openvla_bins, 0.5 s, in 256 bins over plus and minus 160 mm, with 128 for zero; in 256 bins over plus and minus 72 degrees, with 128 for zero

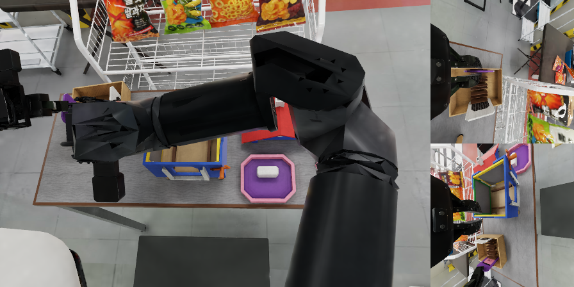R -166 -39 722, 12 -7 99, -99 1 12, 18. L -437 -103 880, 6 -11 99, 99 -12 -8, 17. Camera 839, -12 -37 -92

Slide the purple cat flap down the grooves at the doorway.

129 128 128 128 128 129 62 127 127 127 128 127 128 0
